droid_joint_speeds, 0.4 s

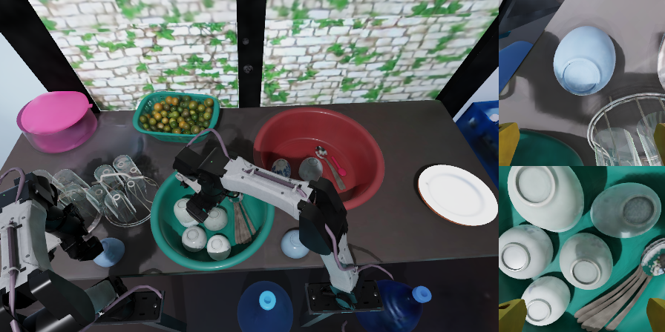R joints 57 117 108 -68 2 6, 247 63 142, 15 19 -97, 78 -63 0, 82. L joints 32 67 59 -81 5 -100, 157 390 147, 6 -7 -100, 74 67 0, 93. Camera -125 -46 865, 57 -1 -82, -4 -100 -1

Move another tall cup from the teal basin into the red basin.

[-0.01, 0.00, -0.66, 0.65, 0.00, -0.01, 0.13, 0.00, 0.00, 0.00, 0.00, -0.01, 0.00, 0.01]
